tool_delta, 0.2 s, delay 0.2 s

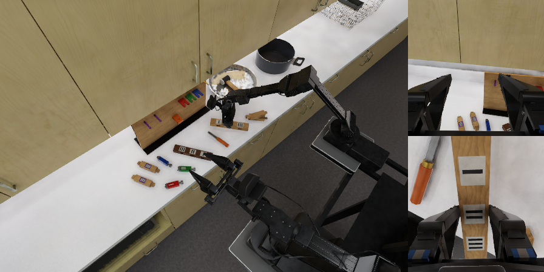R 137 1066 726, 3 100 -1, 18 0 98, 38. L -12 652 298, -78 -7 62, 62 1 79, 65. Camera 1132, 0 86 52, 100 0 0

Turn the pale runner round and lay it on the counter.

R495500481499502461486 L500500500500500500500
